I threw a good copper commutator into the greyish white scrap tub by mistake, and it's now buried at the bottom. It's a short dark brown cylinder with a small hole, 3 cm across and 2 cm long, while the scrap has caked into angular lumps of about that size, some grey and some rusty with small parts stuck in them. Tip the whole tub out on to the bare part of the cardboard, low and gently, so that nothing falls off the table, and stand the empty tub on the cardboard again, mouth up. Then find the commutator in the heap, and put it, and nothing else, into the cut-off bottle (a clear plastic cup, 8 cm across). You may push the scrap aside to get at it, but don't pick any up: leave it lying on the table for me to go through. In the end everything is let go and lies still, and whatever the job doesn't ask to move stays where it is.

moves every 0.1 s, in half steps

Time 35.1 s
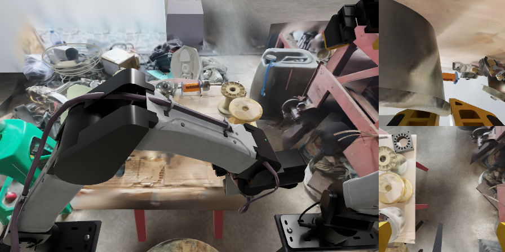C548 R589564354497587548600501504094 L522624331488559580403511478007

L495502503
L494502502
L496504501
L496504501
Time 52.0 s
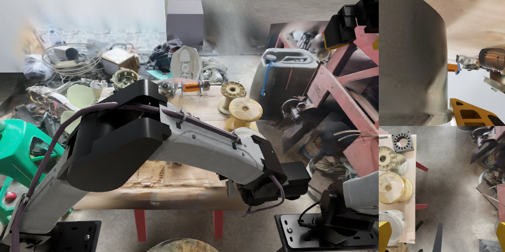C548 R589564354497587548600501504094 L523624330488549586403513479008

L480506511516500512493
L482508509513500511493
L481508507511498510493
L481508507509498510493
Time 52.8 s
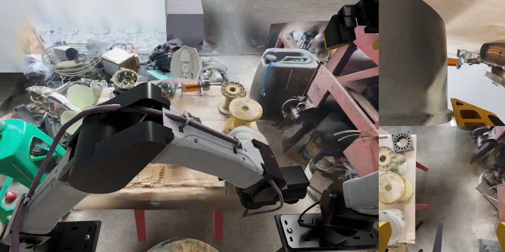C548 R589564354497587548600501504094 L523623331488543589403513480008

L488510503502500506493
L489512505500500506493
L491510504498500507493
L491510504495500505493
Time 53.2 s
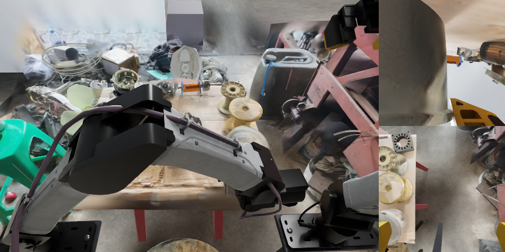C548 R589564354497587548600501504094 L523623331488541590403514481008

L493510504495500505493
L493510504495500505493
L493510504495500505493
L493510504495500505493
L493510504495500505493
L493510504495498505493
L493510504495500505493
L495508503495500505493
L493508504495500505493
L495508503495500505493
L495510503495500505493
L495508503495500505528
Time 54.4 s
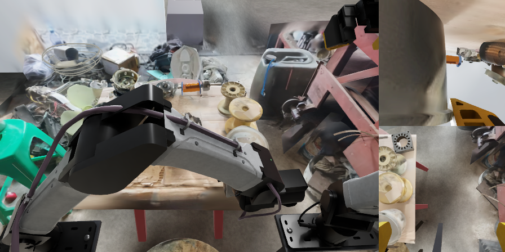C548 R589564354497587548600501504094 L522624331487541590403513481012

L495508503495500505528
L499504502496500501519
L505498497
L507498496497500495500
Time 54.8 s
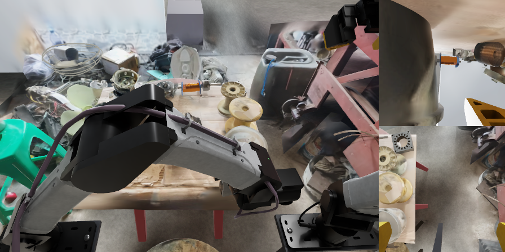C548 R589564354497587548600501504094 L521624332486541590402508480035

L505498495
L505498497497500495500
L510486497498500494500
L512472497
L516438500498498494500
L523408500500500492500
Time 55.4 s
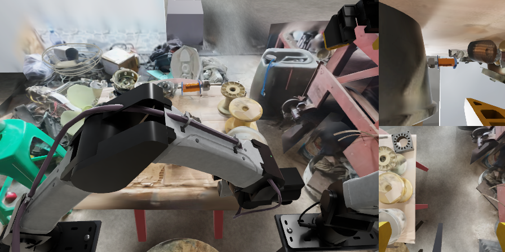C548 R589564354497587548600501504094 L520623331483545588402503480035

L527386507503496479500
L518378514503492472500
L502402522495480456500
L491424529488470439500
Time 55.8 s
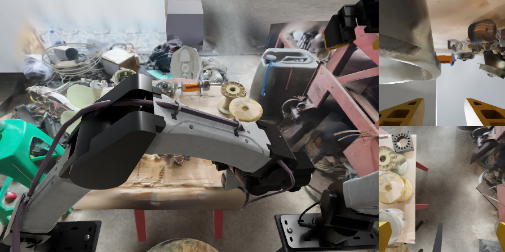C548 R589564354497587548600501504094 L520616332480551583404505474035

L482456532481458427500
L477478529475450422500
L473498522471446421500
L473508515467444424500
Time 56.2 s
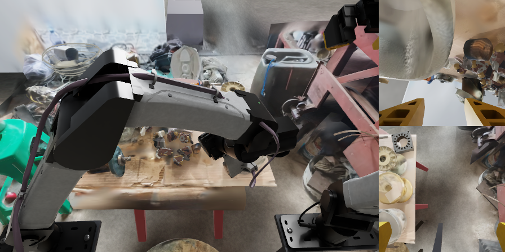C548 R589564354497587548600501504094 L515620337479570568419526447035

L477504508467442424500
L483498505467440424500
L490490501467438424500
L494486500466436426500
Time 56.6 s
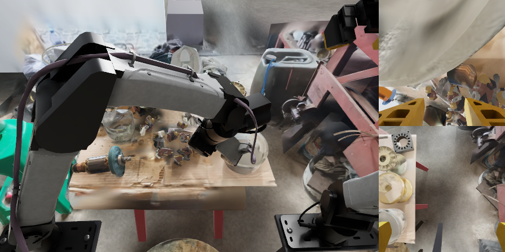C548 R589564354497587548600501504094 L510626339486588546450534420035

L497480497466434426500
L501476496465434429500
L504468493463434429500
L507464494463436431500
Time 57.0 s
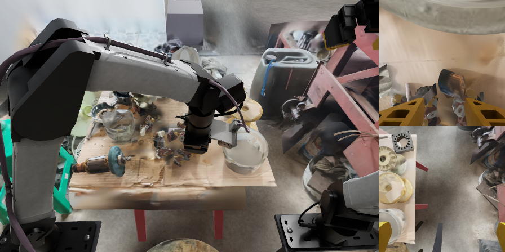C548 R589564354497587548600501504094 L508629340503597525491525404035

L508458492464440435500
L512454491463444439500
L514452492471456452500
L515450494480466462500
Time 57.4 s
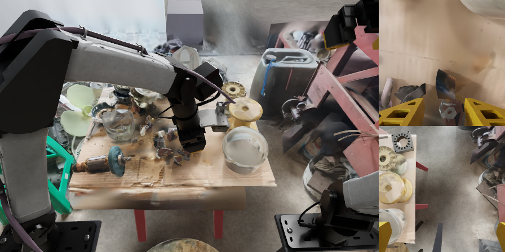C548 R589564354497587548600501504094 L507628339522597509521504402035

L515452496491478473500
L515454500499486482500
L514454507505490486500
L511456510509492487500
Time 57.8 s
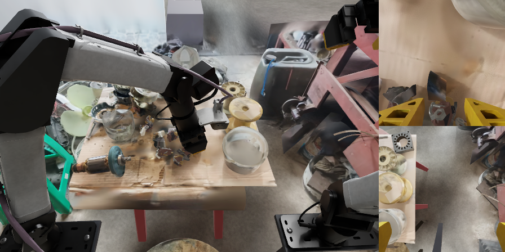C548 R589564354497587548600501504094 L508628338527596504526497404035

L509456512510494489500
L509456512510494491500
L507462511509496494500
L504476509507496496500
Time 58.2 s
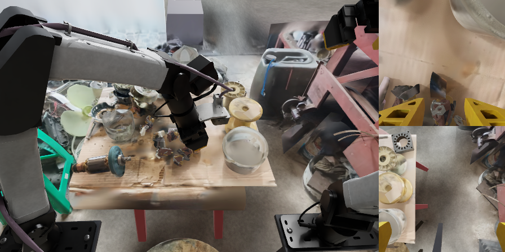C548 R589564354497587548600501504094 L509624338530595507528498404035

L504486509506498498500
L504492507
L503494505
L503494505
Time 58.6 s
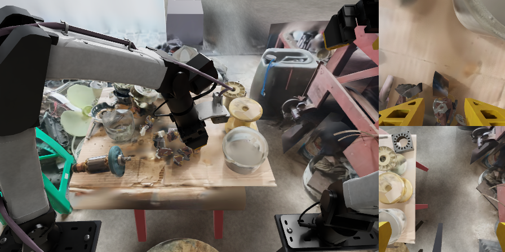C548 R589564354497587548600501504094 L508623339530595508529499404035

L505494503
L505494503
L507494502
L504496501
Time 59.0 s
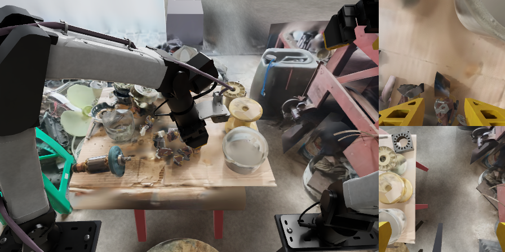C548 R589564354497587548600501504094 L509623339530595509529500404035

L502498501
hold
hold
L505516503498500507500
L505534505497500513500
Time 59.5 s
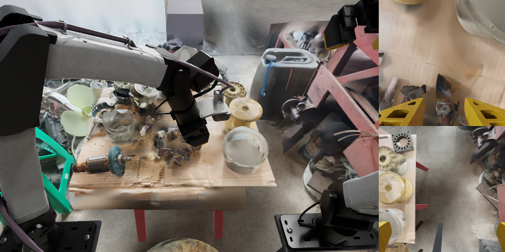C548 R589564354497587548600501504094 L510621341531594511530501404035

L505558505496500518500
L501592498492500523500
L491608488491500521500
L486606485491500515500
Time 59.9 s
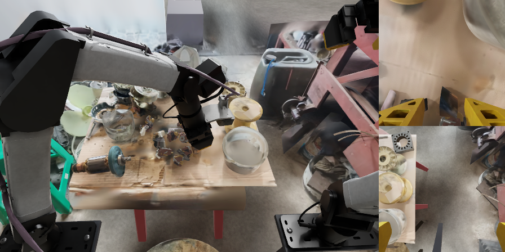C548 R589564354497587548600501504094 L512628343528595511529503404035

L476590481491500513500
L465590470486500518500
L468566473488500516500
L474540480489500511500
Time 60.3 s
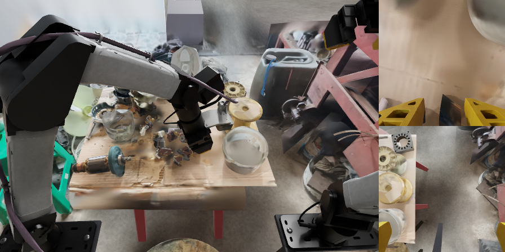C548 R589564354497587548600501504094 L512633342527596511529502404035

L476534481490500509500
L479534483490500509500
L479534483490500511500
L478534481490500511500
L479534483490500509500
L481534482492500508500
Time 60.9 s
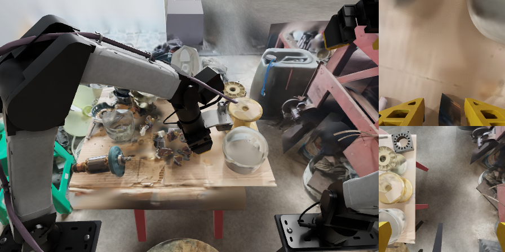C548 R589564354497587548600501504094 L511633342527596510529502404035

L481534482492500508500
L484530486492500508500
L489522490493500506500
L494516493
